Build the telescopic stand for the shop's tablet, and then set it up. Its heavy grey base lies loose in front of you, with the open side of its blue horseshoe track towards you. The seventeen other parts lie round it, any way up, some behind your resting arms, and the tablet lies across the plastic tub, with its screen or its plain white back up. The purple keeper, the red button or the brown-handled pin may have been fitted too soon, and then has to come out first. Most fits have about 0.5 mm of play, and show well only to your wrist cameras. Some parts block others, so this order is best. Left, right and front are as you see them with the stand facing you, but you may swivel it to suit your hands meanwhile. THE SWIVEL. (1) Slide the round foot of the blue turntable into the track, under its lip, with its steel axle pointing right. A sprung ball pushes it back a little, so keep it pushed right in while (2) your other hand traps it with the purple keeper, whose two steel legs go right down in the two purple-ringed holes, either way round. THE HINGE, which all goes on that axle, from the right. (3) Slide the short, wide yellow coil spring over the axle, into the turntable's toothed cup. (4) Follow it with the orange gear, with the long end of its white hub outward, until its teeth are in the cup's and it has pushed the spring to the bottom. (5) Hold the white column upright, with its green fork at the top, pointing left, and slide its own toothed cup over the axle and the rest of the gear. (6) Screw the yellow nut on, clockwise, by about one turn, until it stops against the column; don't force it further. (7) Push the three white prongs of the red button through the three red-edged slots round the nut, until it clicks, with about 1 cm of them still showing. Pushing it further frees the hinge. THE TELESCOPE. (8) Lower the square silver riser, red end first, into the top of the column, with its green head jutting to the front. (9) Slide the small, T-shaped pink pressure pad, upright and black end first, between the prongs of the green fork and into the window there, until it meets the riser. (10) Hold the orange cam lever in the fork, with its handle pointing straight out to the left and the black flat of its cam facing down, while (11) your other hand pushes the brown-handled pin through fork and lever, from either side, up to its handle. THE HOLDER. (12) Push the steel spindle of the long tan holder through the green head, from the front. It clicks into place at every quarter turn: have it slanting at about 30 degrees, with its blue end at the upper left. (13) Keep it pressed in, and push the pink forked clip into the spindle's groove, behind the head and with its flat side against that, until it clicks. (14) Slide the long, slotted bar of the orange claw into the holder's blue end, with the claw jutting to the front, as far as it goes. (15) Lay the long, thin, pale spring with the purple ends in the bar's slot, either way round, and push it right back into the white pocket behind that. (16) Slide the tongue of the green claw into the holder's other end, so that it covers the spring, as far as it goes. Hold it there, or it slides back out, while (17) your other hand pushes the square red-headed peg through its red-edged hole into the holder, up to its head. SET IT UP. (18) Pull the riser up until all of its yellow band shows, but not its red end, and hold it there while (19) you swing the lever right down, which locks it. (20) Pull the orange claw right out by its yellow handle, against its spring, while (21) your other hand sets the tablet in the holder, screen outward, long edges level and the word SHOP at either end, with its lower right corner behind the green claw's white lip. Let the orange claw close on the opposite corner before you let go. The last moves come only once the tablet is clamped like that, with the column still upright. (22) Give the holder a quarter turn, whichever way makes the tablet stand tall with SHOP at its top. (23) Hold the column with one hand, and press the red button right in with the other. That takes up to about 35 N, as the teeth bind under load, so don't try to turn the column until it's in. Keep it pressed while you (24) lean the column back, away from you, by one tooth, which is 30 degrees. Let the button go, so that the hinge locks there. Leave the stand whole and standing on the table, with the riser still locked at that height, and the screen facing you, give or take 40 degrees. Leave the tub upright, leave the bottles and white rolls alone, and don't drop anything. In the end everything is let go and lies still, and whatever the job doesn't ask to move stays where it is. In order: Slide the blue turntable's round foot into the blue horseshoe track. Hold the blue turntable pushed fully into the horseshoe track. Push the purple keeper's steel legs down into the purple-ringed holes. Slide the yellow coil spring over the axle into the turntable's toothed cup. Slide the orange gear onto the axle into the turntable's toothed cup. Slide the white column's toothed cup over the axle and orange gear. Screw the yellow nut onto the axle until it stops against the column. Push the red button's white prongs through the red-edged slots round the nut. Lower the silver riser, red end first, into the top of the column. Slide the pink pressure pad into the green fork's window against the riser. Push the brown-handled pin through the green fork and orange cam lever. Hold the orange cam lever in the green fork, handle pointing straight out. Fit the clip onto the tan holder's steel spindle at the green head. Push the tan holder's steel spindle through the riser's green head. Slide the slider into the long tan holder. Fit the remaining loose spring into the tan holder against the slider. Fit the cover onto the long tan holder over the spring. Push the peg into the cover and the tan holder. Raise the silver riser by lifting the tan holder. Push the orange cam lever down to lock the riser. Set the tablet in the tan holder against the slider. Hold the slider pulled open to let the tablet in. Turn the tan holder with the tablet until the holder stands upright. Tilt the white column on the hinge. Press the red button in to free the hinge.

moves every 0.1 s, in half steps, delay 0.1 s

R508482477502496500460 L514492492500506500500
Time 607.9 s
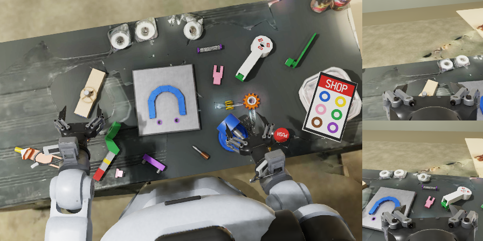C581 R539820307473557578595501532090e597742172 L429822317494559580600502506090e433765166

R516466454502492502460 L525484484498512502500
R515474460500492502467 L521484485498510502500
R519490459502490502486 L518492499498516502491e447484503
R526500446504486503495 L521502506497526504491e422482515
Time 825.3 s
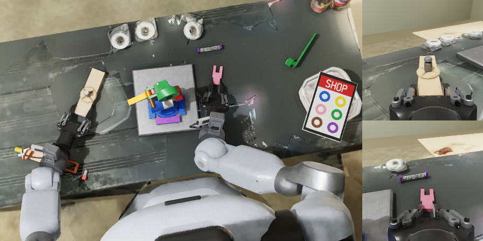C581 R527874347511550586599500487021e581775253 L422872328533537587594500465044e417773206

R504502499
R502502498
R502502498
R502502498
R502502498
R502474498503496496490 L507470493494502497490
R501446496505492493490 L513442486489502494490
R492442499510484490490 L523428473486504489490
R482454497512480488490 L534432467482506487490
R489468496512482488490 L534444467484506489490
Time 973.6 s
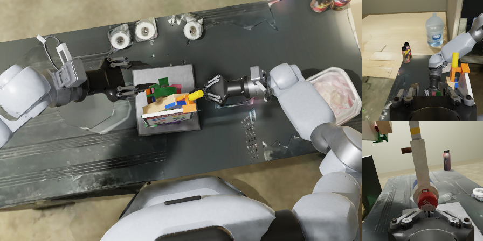C581 R500845328404526494496511599000e591765270 L483757320578557526529504404042e367692234

L451564526501496494500
L466542519
L475546514498498498500
L481558515501502496500
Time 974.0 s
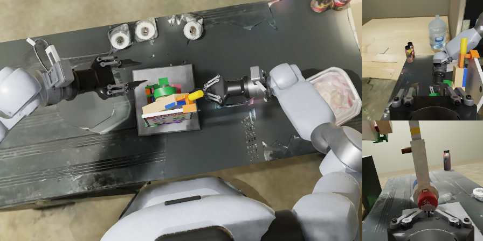C581 R500845328404526494496511599000e591765270 L477765324580554528530505405042e367695234

L473580516498502498500
L482552511e504526511
L488552508498502500500e506530513
L495558507500504498500
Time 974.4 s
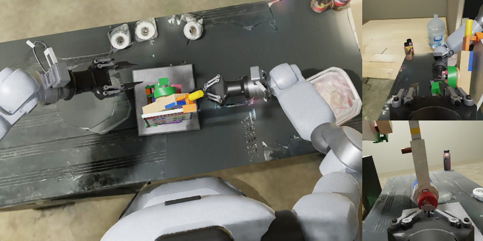C581 R500845328404526494496511599000e591765270 L474777326582552526528504404042e368699238

L491578505498506500500
L493552503
L498552502498504500500
L502562498500508498500
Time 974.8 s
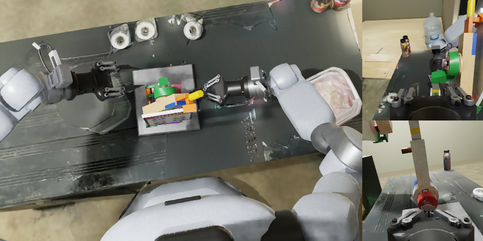C581 R500845328404526494496511599000e591765270 L473787327583551523525503403042e370704242

L503580494498508500500
L503576492498508502500
L508566491498508500500e517542519
L505554493e514538513
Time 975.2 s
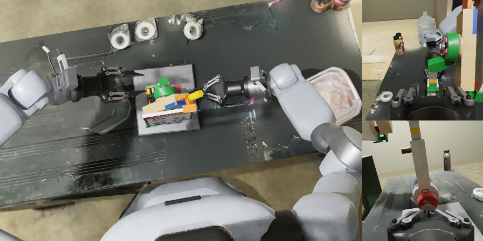C581 R500845328404526494496511599000e591765270 L475801325585550517518503402042e373709248

L508540499500502500500
L510530502
L511526498500504500500
L505520497
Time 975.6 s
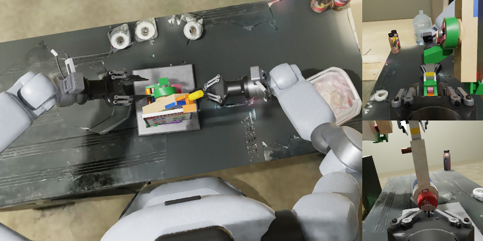C581 R500845328404526494496511599000e591765270 L477808324585550515515503401042e376714251

L506514501
L510512504
L512512502
L510512502
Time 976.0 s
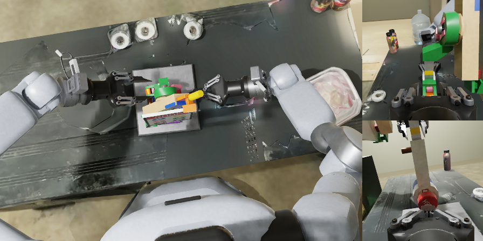C581 R500845328404526494496511599000e591765270 L479810324586550514515503401042e377716253

L510514502
L508512501
L504508501
L498506502
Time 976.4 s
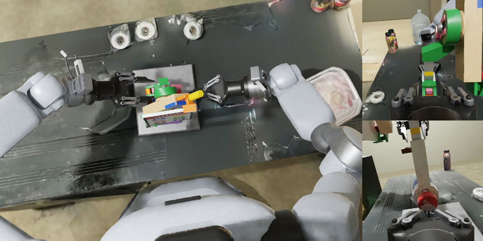C581 R500845328404526494496511599000e591765270 L482812325586550514514503401042e378717254

L498506502
L498504500
hold
L498504500
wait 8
L513508504
L526516504
L530516503
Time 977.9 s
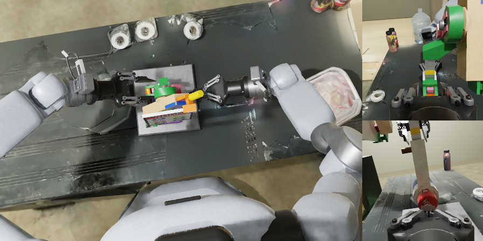C581 R500845328404526494496511599000e591765270 L484814325585550514515503401042e379718255

L524514502
L520512503
L522512504
L512508502500500500460
